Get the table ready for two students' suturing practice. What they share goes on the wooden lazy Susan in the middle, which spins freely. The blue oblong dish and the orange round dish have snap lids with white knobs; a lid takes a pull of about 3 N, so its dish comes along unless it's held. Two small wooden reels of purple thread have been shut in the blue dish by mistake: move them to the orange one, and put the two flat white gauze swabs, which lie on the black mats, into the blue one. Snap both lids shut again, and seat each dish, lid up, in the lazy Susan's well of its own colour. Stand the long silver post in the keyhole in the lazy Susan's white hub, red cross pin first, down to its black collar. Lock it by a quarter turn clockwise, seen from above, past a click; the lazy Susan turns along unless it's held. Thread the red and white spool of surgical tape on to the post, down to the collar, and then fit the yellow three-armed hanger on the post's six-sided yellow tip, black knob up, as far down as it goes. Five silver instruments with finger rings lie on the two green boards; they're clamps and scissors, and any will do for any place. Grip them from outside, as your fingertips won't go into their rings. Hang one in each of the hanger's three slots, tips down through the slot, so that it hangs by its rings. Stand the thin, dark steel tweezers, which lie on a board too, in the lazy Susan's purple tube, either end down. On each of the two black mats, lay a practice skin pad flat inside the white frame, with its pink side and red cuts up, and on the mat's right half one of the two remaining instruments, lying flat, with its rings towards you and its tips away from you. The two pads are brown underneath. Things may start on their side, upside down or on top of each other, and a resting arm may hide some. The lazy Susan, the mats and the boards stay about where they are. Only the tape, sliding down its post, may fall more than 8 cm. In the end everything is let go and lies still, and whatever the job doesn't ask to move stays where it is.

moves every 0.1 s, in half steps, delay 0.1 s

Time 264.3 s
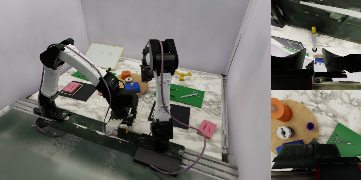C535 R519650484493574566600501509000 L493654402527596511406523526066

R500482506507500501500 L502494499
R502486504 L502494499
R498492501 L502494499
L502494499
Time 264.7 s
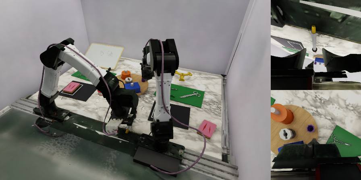C535 R520647485493572570600501509000 L493654402527596511406523526066

R498504496 L502496499
R498504496
R498504496
R498504496
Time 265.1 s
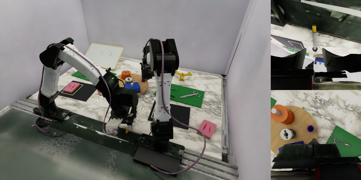C535 R519647485493571570600501509000 L493653402527596511406524526066

R498504496
R498504496
R499504498
R499504498
R499504498
R499504498 L507510497499500498469
L516522496498502494469
R499504498 L517538499497502497478
L514548503
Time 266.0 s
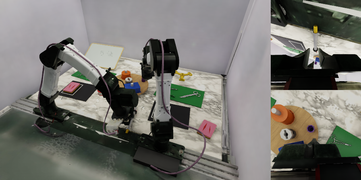C535 R519647485493571570600501509000 L494654402529595510407526526036

R499504498 L510548504
L504554505
L500558504501502508500
L497556503502502510500
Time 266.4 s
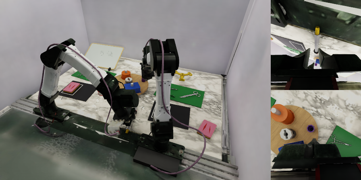C535 R519647485493572570600501509000 L496657403532594508408529526035

L500550504502500510500
L497546503503500507500
L497544503503500507500
L498532501503500507500
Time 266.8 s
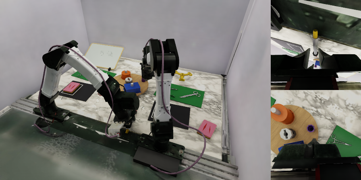C535 R519647485493572569600501509000 L496660403530595509407527526035

L498526501503500507500
L496522502503500507500
L498522501502500506500
L498522501502500506500
L498522501502500506500
L496522502502500506500
L498522501502500506500
L498520501502500506500
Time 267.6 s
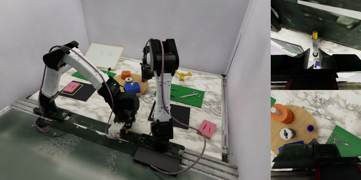C535 R519647485493572569600501509000 L496661403530595509407527526035

L499516503
L503504501
hold
hold
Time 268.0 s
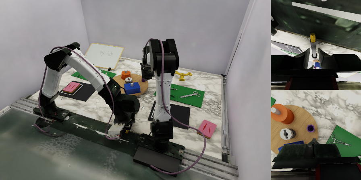C535 R519647485493572569600501509000 L495663403528595509407525526035

hold
hold
hold
L500502500500500500465
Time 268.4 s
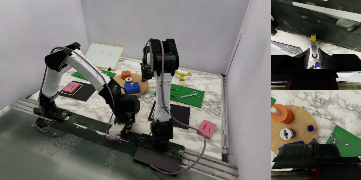C535 R519647485493572569600501509000 L496663403528595510407525526035

L500502500500500500465
L500500500500500500477
L500498500500500500485
L500498500500500500485
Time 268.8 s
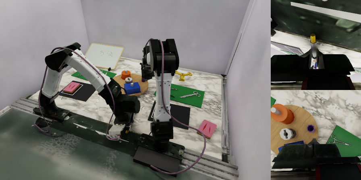C535 R519647485493572569600501509000 L496664403527596510407524526016

L500498500500500500485
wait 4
R502502504497500499500 L500486500
R504504509496502500500 L498476501500498500490
R506502515 L501458508500492494490
R505494522 L506442515496484486490
R502482521504502500500 L517418525492476471490
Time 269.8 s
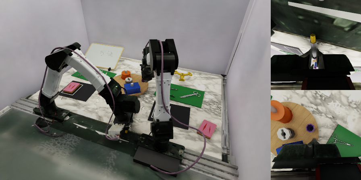C535 R519650485493574567600501509000 L495664404526596510406522526016

R502476516507500501500 L526392530487468458490
R503478512507500501500 L523378540485462448490
R503478512507500501500 L516380550483458444490
R503478512506502500500 L508396555486456445490
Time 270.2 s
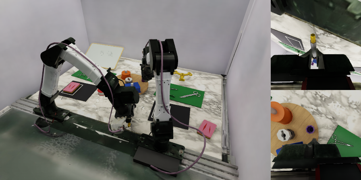C535 R519650486493574567600501509000 L497654408537593509407535513016

R503478512506502500500 L506408560486454445490
R504478514507502501500 L508414560486452445490
R503480512507500501500 L509412559485452443490
R503480512507500501500 L511410558484452442490
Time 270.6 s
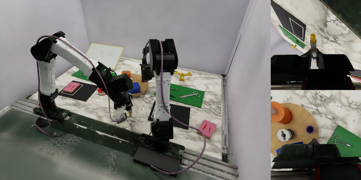C535 R519650486493574567600501509000 L496645416551585512415552493016

R503482512506500500500 L511408558484452440490
R502482510506500500500 L510412561483452438490
R501484508 L508412562483450438490
R502490504 L508414562483450438490
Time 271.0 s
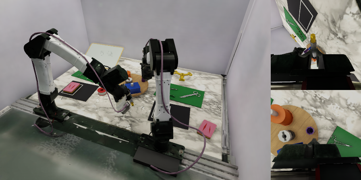C535 R520649487493573568600501509000 L496638424563575518430566473016

R501492502 L508412560483450438490
R501492502 L506414560484450435490
R501492502 L502414562484450435490
R500494500 L501416565484450435490
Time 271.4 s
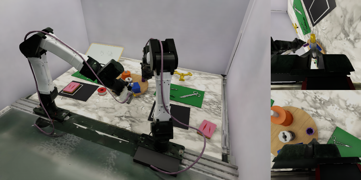C535 R520648487493573569600501509000 L497632432572563528450575457016

L501414565483450433490
L500414563483450433490
L496416562482450432490
R499504498 L496420562483452433490
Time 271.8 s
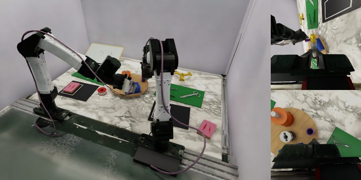C535 R520647488493572569600501509000 L497627441576551540476579444016

R499504498 L494424563483450433490
R499504498 L492428564483450433490
R499504498 L491434562484450435490
R499504498 L489438561484450435490
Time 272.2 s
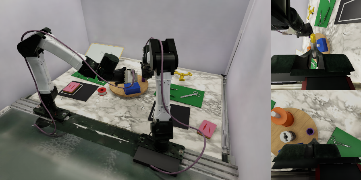C535 R520647488493572569600501509000 L496622450576538552504577437016

L489440561484450435490
L490442560484452435490
L492446560482452436490
R499504498 L490450560482452436490
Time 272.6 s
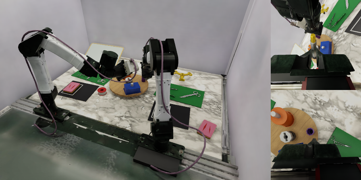C535 R520647488493572569600501509000 L496617459571527565533569436016

L490448560484452435490
L492446560485452433490
L494442559485450433490
L496438558486450430490
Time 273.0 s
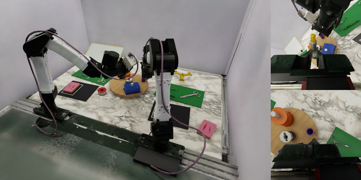C535 R520647488493572569600501509000 L494617467560521577556557441016

L496438558486450430490
L493444557486452430490
L493452555487452432490
L491460556488452436490
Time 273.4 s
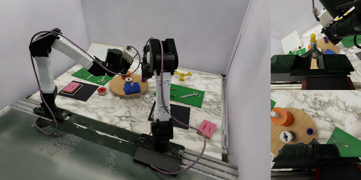C535 R520647488493572569600501509000 L493615476547515587578540452016

L492468553487452438490
L494472552490454439490
L493476551491458443490
L494484542495464452490
